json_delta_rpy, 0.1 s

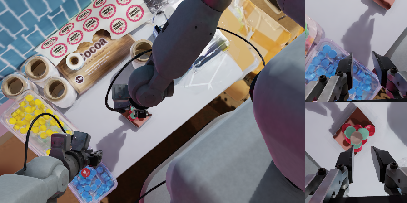R 271 63 87, 5 6 -100, 84 -55 1, 27. L 238 248 122, 0 -31 -95, -71 -67 22, 26. Camera 101 143 1280, 13 -10 -99, -62 -78 0

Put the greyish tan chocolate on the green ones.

{"right": {"position": {"x": -10.8, "y": -18.6, "z": 11.1}, "rotation": {"roll": 4.3, "pitch": -2.6, "yaw": -0.2}}}
